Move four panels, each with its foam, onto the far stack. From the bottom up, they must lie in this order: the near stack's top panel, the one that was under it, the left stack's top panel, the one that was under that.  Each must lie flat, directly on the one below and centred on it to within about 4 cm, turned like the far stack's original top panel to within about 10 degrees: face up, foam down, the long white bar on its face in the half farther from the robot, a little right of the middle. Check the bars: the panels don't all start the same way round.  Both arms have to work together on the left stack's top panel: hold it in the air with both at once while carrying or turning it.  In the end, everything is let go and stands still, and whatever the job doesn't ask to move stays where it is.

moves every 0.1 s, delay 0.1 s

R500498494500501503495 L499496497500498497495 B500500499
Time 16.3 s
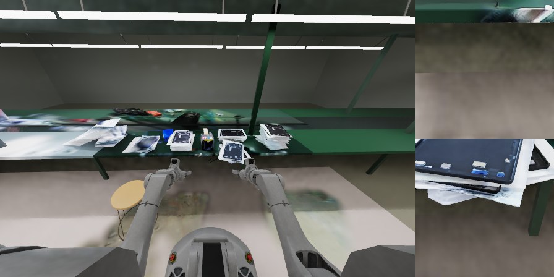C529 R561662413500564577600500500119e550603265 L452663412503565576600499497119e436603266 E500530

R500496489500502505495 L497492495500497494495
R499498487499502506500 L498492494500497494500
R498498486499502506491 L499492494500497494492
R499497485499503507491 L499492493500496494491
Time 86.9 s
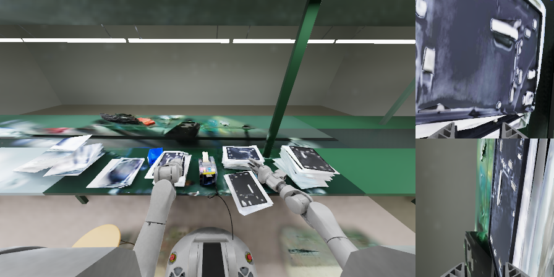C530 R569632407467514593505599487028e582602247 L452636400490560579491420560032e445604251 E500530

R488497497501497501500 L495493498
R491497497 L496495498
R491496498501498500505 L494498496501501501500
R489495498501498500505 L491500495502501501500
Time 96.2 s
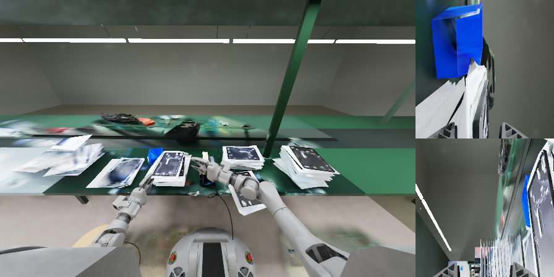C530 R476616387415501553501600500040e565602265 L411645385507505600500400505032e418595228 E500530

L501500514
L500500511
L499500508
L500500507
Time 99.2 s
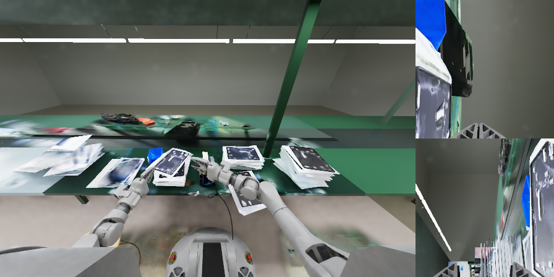C530 R476616387415501553501600499040e565602265 L416629388513500599500400500000e417594226 E500530

R501500501500499500500 L498505500499498500515
R502500503 L496511501498497500515
R501499504 L494514502498496500513
R501499503 L494514503498495500500
L495510502499496500500
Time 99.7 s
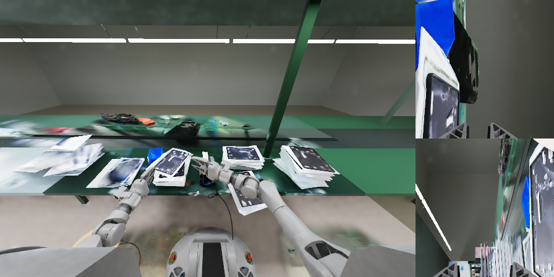C530 R477616389415501553501600499040e565602267 L414633389508502600500400502014e419595226 E500530

R501499502 L497510502499498500516
R501499503 L497510502499498500516
R501499503 L498509502499498500509
R501500502 L498508502
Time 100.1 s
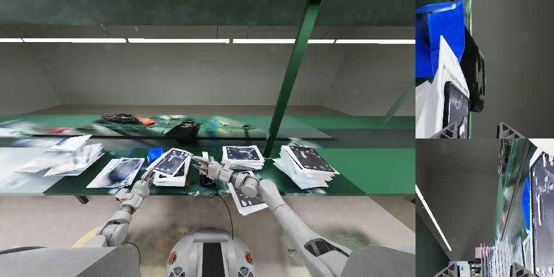C530 R477616390415501553501600499040e566601268 L413637389505504600500400504029e420596227 E500530

R501500502501499500500 L498507502500498500500
R500500502 L498507502
R499502501 L498506501
R499502500 L498506501499499500500
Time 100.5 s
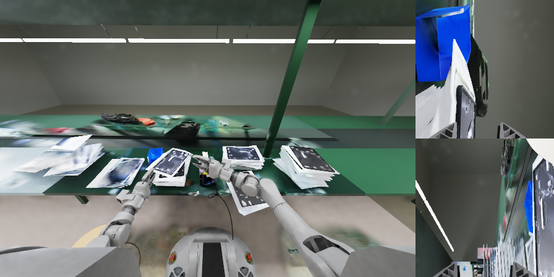C530 R478615391415500553500600500040e566601269 L412640390503504600500400504029e421597229 E500530

R499502499 L499505501
R499502499 L499505501
R499502500 L499505501500499500500
R499502500 L499505501
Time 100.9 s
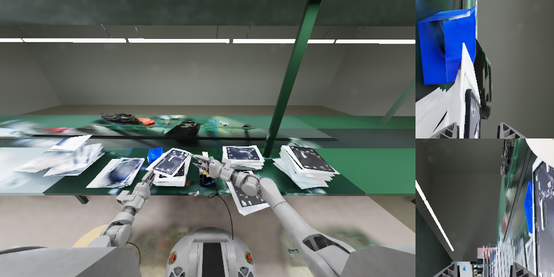C530 R479616392415500553500600500040e566601270 L412642390502505600500400505029e422597229 E500530

R499502500 L499504501500498500500
R499502499 L499504501
R499502499 L500505502
R499502500 L499505502
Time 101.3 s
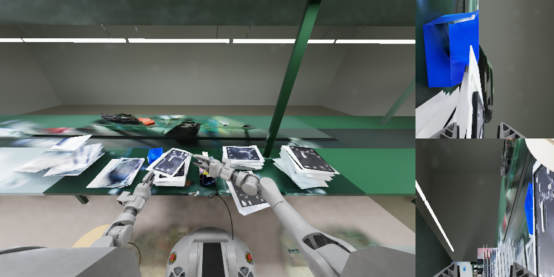C530 R479615392415500553500600500040e566600271 L411644390501505600499400505029e422598230 E500530

R499502500 L499504501499499500500
R499502500 L499504501
R498502499 L500502501
R498502498
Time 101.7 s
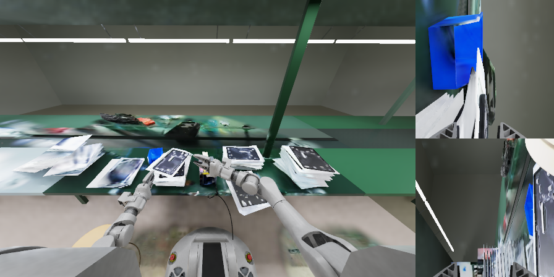C530 R479615393415500553500600500040e566600271 L411645391500506600499400506029e422598231 E500530

R498502497
R498503497
R498502498
hold
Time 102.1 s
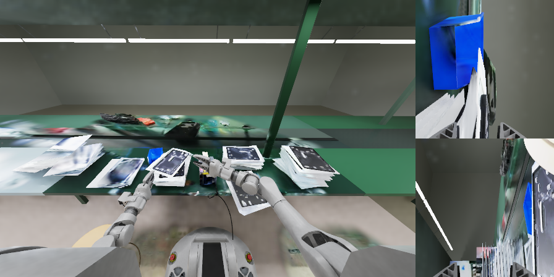C530 R479616392415500552501600500040e566600271 L411645391500506600499400506029e423598231 E500530

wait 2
L500500504
L501499508
L501499512
L500500514
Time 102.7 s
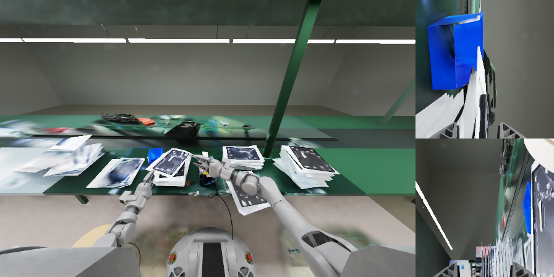C530 R479616392415501552501600500040e566600271 L411645393500506600499400506029e423598234 E500530

L499500514
L499499515
L499499515
L499499513
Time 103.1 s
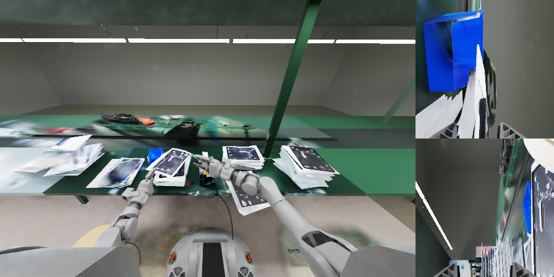C530 R479616392415501552501600500040e566600271 L412645399500506600499400506029e422599238 E500530

L499499510
L500500509
L500500505500500501471
L499500502501500501471
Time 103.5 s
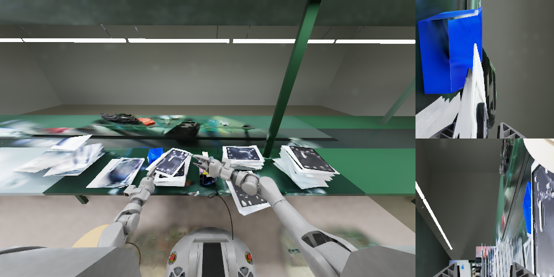C530 R479616392415501552501600500040e566600271 L412645402500506600500400506011e422599242 E500530

L498500500501500500489
L499499500500500500490
L499499500500500500490
L499499500500500500490
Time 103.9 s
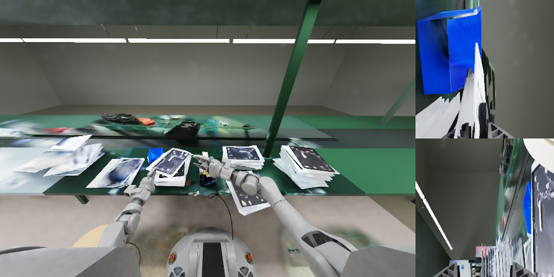C530 R479616392415501552501600500040e566600271 L412645402500505600500400505011e422599242 E500530

L499493500
L499487500501500500490
L499483499503499499490
L499488499
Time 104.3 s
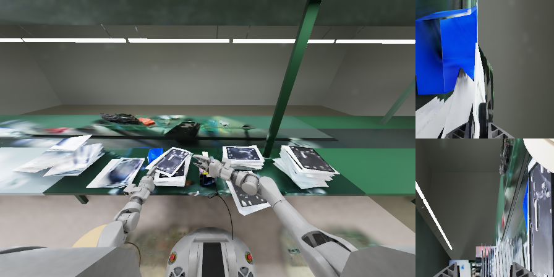C530 R479616392415501552501600500040e566600271 L412642402500504600500400504011e422599241 E500530

L501488499502500500490
L501485498
L502483497501501500490
L503483497502501499490
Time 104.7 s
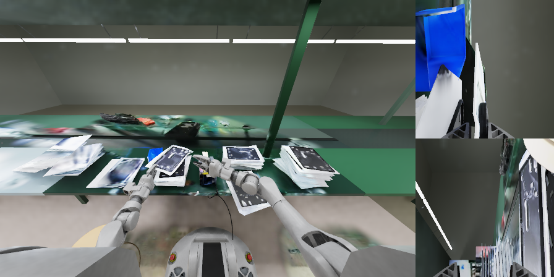C530 R479616392415501552501600500040e566600271 L412637402500503600500400503011e422599239 E500530

L505484497502502499490
L504484497
L502488498501501500490
L506490496501502500490
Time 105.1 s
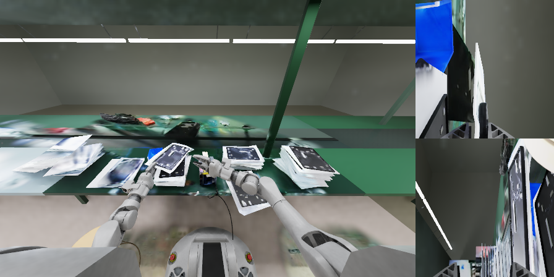C530 R479616392415501552501600500040e566600271 L414632401502501600500400501011e422599236 E500530

L509490495501503500490
L511489494501504500490
L510489493500504500490
L510489493500503500490e503500491
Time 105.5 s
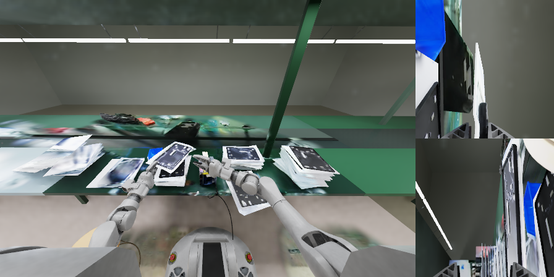C530 R479616392415501552501600500040e566600271 L418629399507501600500400501011e422598234 E500530

L511489493501503500490e504500491
L513490494501504500490
L509493495
L506490495500502500490
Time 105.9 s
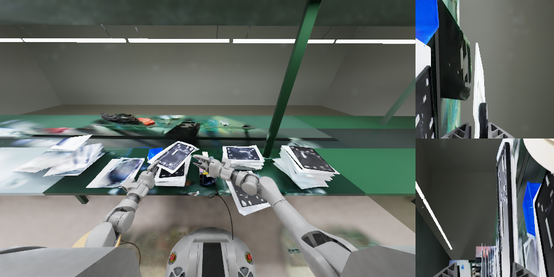C530 R479616392415501552501600500040e566600271 L422625397511500599500400500011e422598231 E500530

L507488495500502499490
L509486495500503499490
L509487495500503500490
L509486495501503500490
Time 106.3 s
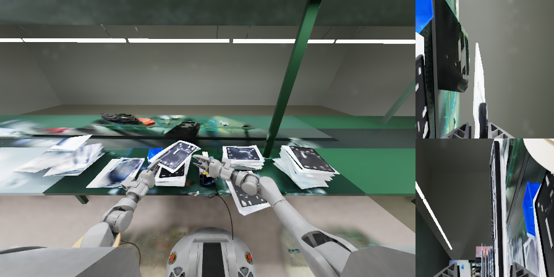C530 R479616392415501552501600500040e566600271 L425621395514501599500400501011e421597228 E500530

L509486494501503500490
L509486494
L507488495500502500490
L503493498
